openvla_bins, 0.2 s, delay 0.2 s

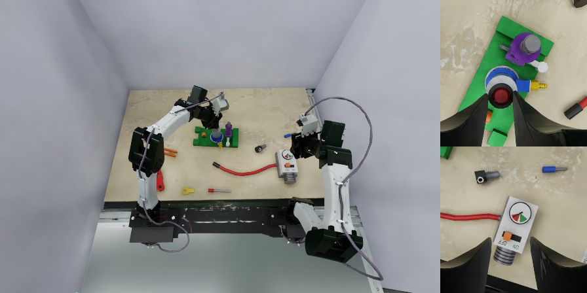R 316 3 851, -24 -26 94, 94 -32 16, 45. L -20 -108 1014, 67 13 73, 36 81 -47, 29. Camera 966, -1 -48 -88

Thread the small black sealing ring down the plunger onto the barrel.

128 128 128 128 128 128 131 128 130 132 128 128 128 66
